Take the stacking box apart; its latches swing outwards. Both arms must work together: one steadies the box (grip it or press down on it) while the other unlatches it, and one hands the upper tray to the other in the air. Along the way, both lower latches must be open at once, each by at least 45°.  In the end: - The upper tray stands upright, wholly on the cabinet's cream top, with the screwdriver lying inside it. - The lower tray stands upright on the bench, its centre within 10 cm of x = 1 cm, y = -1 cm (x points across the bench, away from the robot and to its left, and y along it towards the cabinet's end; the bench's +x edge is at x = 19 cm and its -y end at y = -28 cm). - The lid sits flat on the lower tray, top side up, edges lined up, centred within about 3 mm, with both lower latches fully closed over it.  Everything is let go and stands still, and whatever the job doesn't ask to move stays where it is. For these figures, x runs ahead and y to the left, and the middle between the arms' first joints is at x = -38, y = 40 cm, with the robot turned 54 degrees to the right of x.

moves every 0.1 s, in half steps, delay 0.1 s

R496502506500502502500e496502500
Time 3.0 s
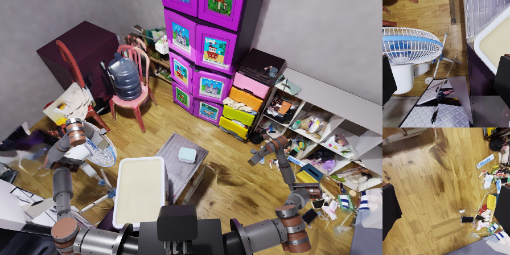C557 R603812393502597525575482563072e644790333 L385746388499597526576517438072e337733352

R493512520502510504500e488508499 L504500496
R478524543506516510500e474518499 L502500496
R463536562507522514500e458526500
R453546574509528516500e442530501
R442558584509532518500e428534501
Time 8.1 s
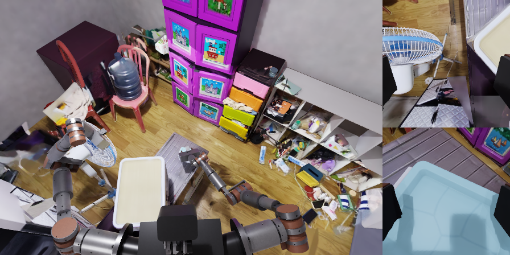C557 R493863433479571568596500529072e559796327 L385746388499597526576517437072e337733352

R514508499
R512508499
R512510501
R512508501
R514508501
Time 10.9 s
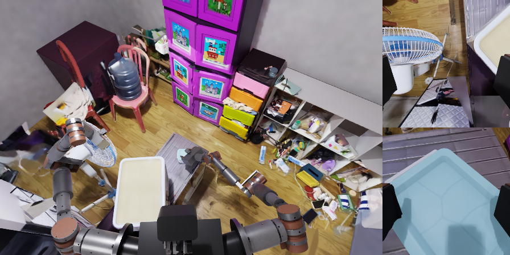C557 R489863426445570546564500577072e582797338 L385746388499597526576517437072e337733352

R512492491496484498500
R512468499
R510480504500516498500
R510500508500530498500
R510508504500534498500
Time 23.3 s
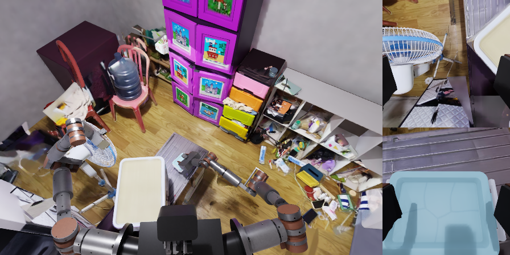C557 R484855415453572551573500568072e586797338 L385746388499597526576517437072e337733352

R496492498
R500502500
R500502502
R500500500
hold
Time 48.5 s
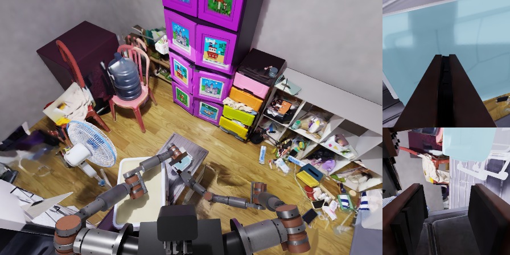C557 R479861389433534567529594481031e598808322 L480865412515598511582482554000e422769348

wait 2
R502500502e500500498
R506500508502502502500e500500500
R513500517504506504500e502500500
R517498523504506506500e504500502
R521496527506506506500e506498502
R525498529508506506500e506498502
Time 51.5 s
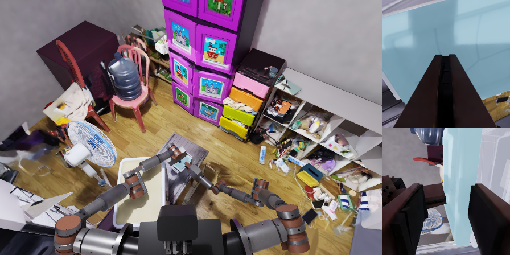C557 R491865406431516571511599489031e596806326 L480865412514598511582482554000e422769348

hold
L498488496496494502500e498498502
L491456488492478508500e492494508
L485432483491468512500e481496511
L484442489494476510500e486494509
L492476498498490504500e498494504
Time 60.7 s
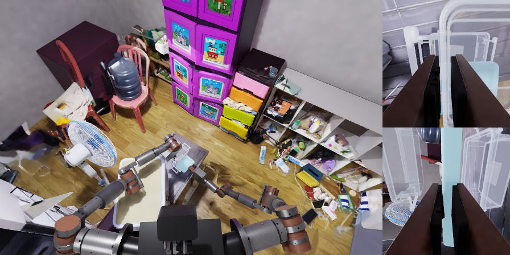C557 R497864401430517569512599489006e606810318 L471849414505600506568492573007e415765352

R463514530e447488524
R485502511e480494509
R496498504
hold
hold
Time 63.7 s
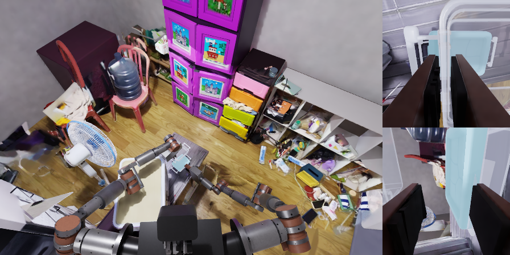C557 R492871404430522568516598485033e597809320 L471849414505600506568492573007e415765352

R517458487500500500538
R514474491500500500517
R506496496
hold
hold
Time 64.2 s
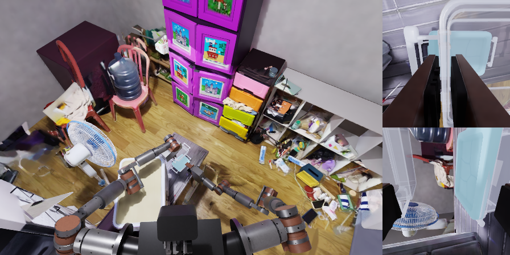C557 R494865402430522568516598485072e603811317 L471849414505600506568492573007e416766352

hold
L494528500500502502493e506498498
L474584501504506506493e510502496
L446616508510508510493e508508494
L445592512510506510493e508508494
L470538507504504506493e510500496
L492508500
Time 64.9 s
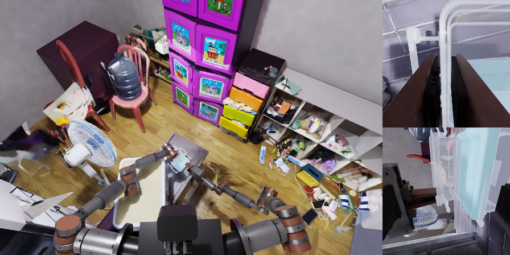C557 R494865402430522568516598485072e603811317 L462868416499599511573493568007e417767352

hold
hold
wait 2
L500502500
hold
hold
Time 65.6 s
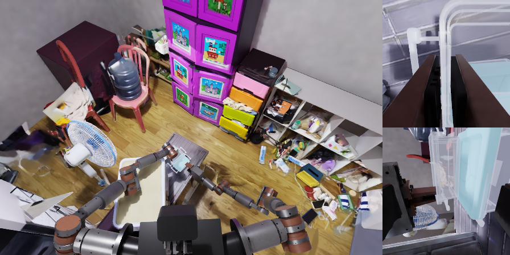C557 R494865402430522568516598485072e603811317 L462868415499599511573493568007e417766352

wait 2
R500502500e502498504
R498502502496500500500e499496512
R494506504494500500500e499492518
R494506510494500500500e495488526
R495510514492500498500e494484534
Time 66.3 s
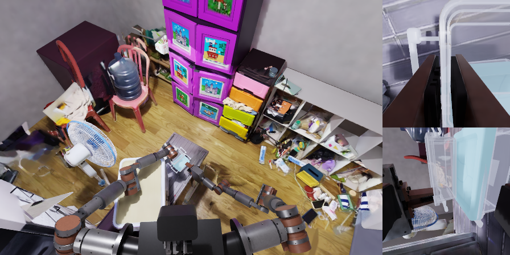C557 R494867403431525568516597481072e603809321 L462869415499599511573493568007e417766352

R497510520492500496500e494480540
R503512524492500496500e494476542
R509514532492502494500e494474546
R516514539492504492500e494472546
R520510541492506492500e496470544
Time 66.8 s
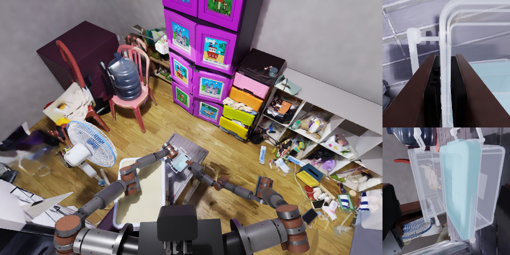C557 R496871410434534567521594473072e602803331 L462869415499599511573493568007e417766352

R526510545494506490500e496470542
R530508547496504490500e496472538
R530504545496504492500e497474532
R526502539498506494500e497478526
R521498531500504494500e497482520
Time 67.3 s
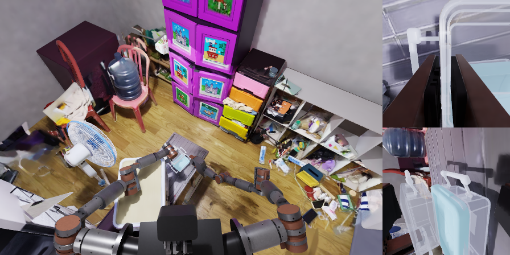C557 R504874421441543569527590467072e601797340 L462869415499599511573493568007e417766352

R511498517e499490512
R504498508e500496504
hold
hold
hold
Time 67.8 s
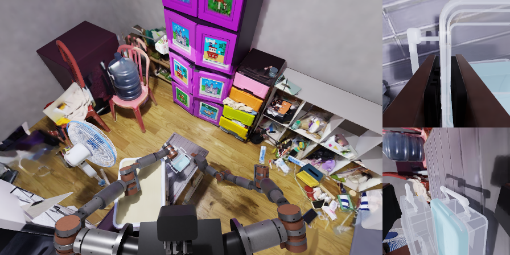C557 R506873424442543569528590467072e600794342 L462869415499599511573493568007e417766352

hold
R498506510
R495514518
R485506519
R479500517
R477498517
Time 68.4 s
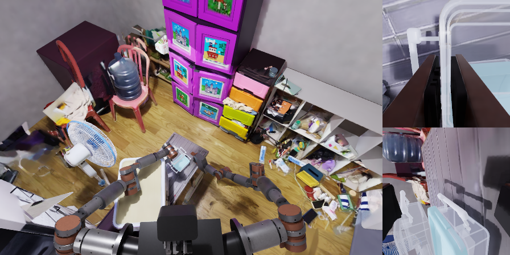C557 R504876428442544569528590466072e594792345 L462869415499599511573493568007e417766352

R479496517
R487488511
R496482504
R500480502
R500480502
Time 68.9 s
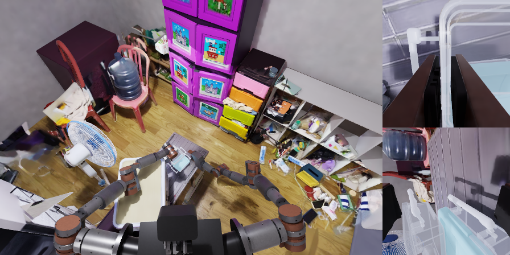C557 R500872430442543569529590468072e590790346 L462869415499599511573493568007e417766352

R496484502
R494488500
R488494499
R486500497
R486500493
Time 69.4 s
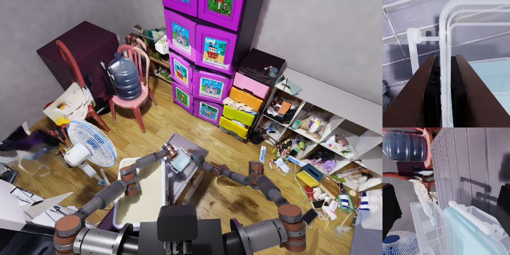C557 R500870430442544569528590467072e593791346 L462869415499599511573493568007e417766352

R488500491
R494500494
R496500496
R506498500
R516496505
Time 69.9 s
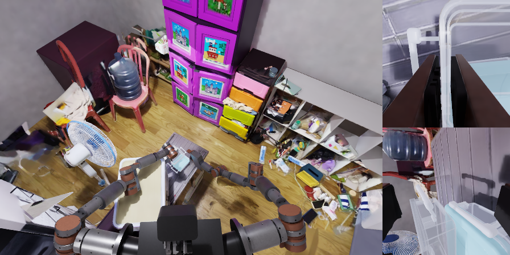C557 R498869429442543569529590468072e593792345 L461869415499599511573493568007e417766352

R514496507
R512496499
R514496495
R514498493
R523484477
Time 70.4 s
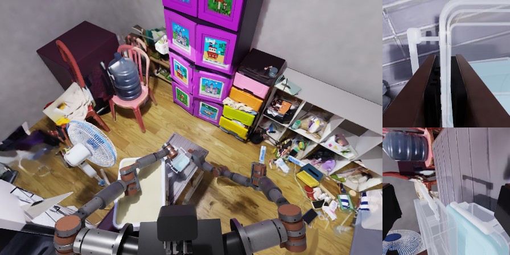C557 R501868429442543569528590468072e598794343 L462869415499599511573493568007e417766352

R519484479
R529484471
R517484479
R504498490
hold
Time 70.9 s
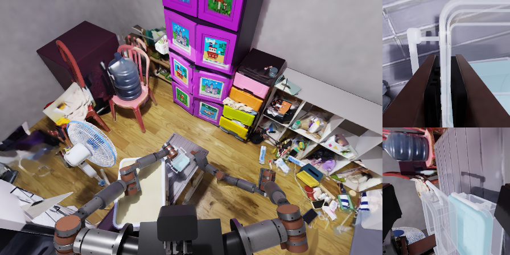C557 R505864423442543569528590467072e605799336 L462869415499599511573493568007e417766352

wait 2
R464518464500496500500e478510489
R385548379498484498500e436530463
R330558312498474500500e406540442
R353538335500476502500e420532446
R435510427500490502500e465512476
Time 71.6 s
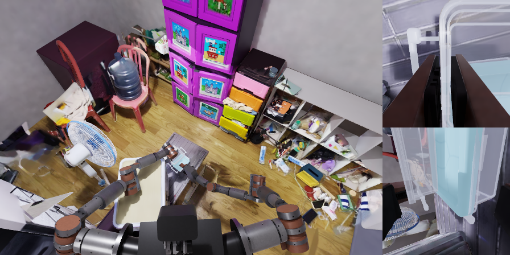C557 R481872397434544561532590471072e595803331 L462869415499599511573493568007e417766352

R489500487
hold
hold
hold
R492504500
R486510501
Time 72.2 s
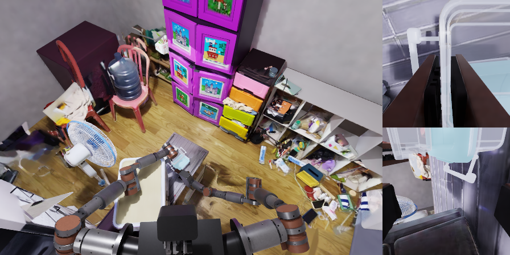C557 R477874392432543560533590472072e590804328 L462869415499599511573493568007e417766352

R484510503500502500500
R482508503
R482504509
R481500517
R481498519
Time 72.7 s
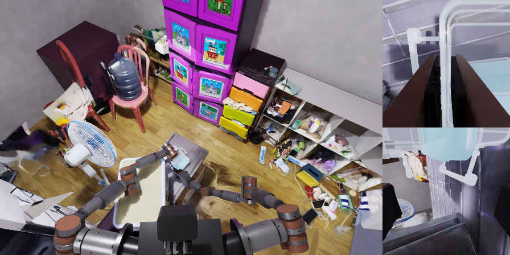C557 R473876394433543560532590471072e584803329 L462869415499599511573493568007e417766352

R481498519
R487488511
R494478502
R500480500
R500482500
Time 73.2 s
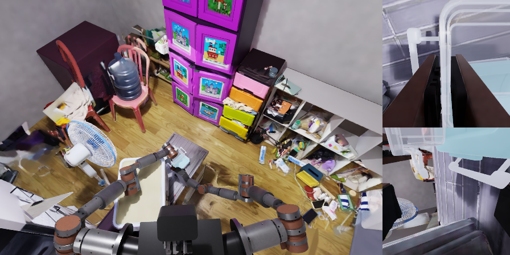C557 R469872397433543560533590472072e580801331 L462869415499599511573493568007e417766352

R500482504
R502488508
R503494514
R503500518
R505500518
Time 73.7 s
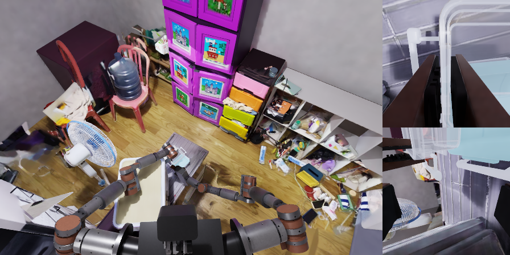C557 R469870399433543560532590471072e582802330 L462869416499599511573493568007e417766352

R509500514
R506498506
R504498504
R498500494
R495498488
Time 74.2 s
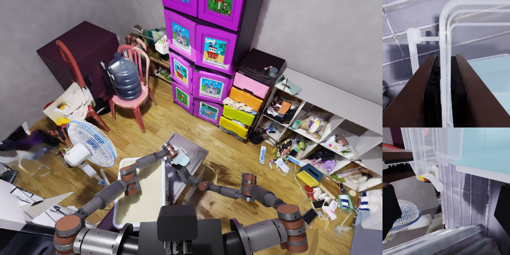C557 R470870401433543560533590472072e583801331 L462869416500599511573493568007e417766352

R493498486
R497500486
R501500488
R501500488
R498500490
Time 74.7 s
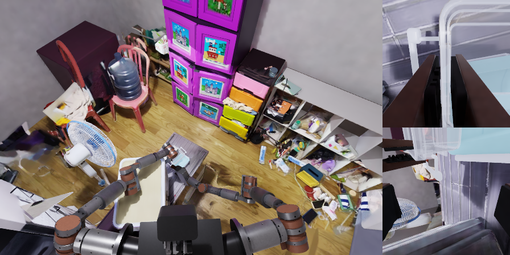C557 R469869397433543560533590472072e583802329 L462869416500599511573493568007e417766352

R509484488
R517468485
R512482491
R502496496
hold
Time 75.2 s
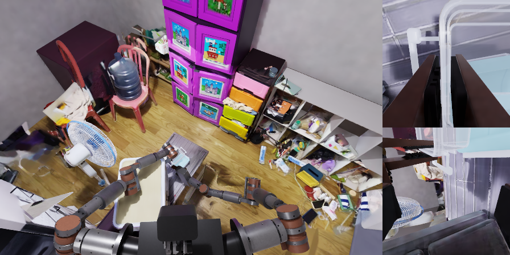C557 R471865395433543560532590472072e588804327 L462869416500599511573493568007e417766352

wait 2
L502488502e502494502
L504454510498498500494e489484512
L503410520496496498494e475470523
L503368526e459458532
L493336528498500498494e448450536
